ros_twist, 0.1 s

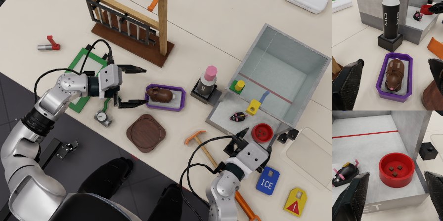R 359 -174 77, 93 -16 -34, -17 -98 0, 66. L 322 142 104, 58 -77 -26, -80 -60 0, 77. Camera 145 -36 849, 20 12 -97, 52 -85 0

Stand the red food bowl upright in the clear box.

right_twist: {linear: {x: 0.052, y: -0.010, z: -0.016}, angular: {x: 0.00, y: 0.00, z: 0.00}}
right_gripper: {position: 0.067}
left_twist: {linear: {x: 0.000, y: 0.000, z: 0.000}, angular: {x: 0.00, y: 0.00, z: 0.00}}
left_gripper: {position: 0.076}
